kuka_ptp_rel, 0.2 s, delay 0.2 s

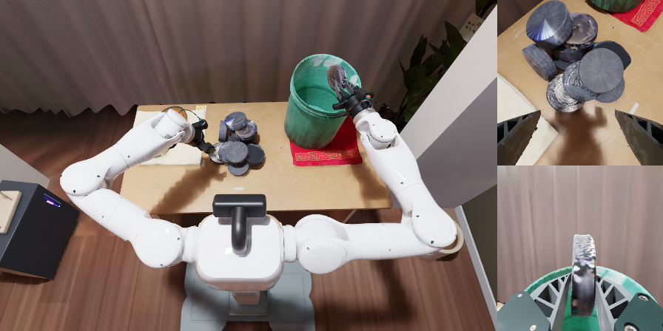R joints -123 2 121 -102 91 -2 6, 569 -344 441, 94 34 -1, 34 -94 0, 20. L joints -12 -31 20 -103 -84 51 -12, 472 152 200, 30 -37 -88, -77 -64 1, 80. Camera -191 -34 1238, 47 1 -88, 0 -100 -2

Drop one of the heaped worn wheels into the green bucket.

R: PTP_REL {A1 -0.05, A2 -0.01, A3 -0.02, A4 0.29, A5 0.14, A6 -0.11, A7 0.69}
R: GRIP(46.2)
L: PTP_REL {A1 -0.05, A2 0.03, A3 0.09, A4 -0.02, A5 -0.02, A6 -0.08, A7 -0.02}
L: GRIP(80.9)
